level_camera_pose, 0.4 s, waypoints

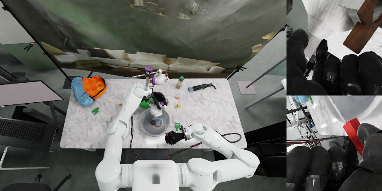R 193 1155 197, -31 88 37, 92 17 35, 12, tips -16 -155 178, -14 -165 171, -14 -128 91, -2 -131 77, 6 -133 70. L 146 1053 396, 22 48 -85, 79 41 44, 21, tips -30 148 195, -13 165 189, -29 126 96, -17 127 82, -2 122 75. Camera 1313, 0 90 43, 100 0 0
R548789299469588537592517535012t500500500i500500500m500500500r500500500l500500500 L537763349522548415579541544021t500500500i500500500m500500500r500500500l500500500

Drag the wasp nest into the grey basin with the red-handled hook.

R581802314494591540599511490000 L537763349522548415579541545000t500501500i500501500
